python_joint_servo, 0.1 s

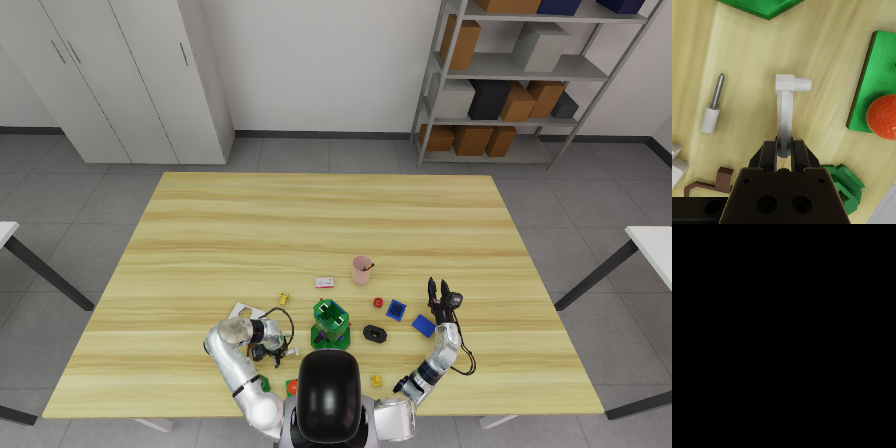R joints -28 -21 -49 -8 24 48 30, 374 -324 262, 100 0 9, -3 94 34, 37. L joints -104 58 -128 -19 97 -40 6, 224 155 56, 4 -4 -100, -94 -34 -2, 11. Camera -130 5 1116, 65 -2 -76, 0 -100 3
right.servo_j([-0.481, -0.374, -0.851, -0.143, 0.419, 0.841, 0.521])
right.gripper.move(0.037)
left.servo_j([-1.807, 1.016, -2.237, -0.331, 1.695, -0.695, 0.107])
left.gripper.move(0.011)

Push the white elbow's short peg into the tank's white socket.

right.gripper.move(0.036)
left.servo_j([-1.935, 1.133, -2.203, -0.386, 1.547, -0.709, 0.132])
left.gripper.move(0.000)
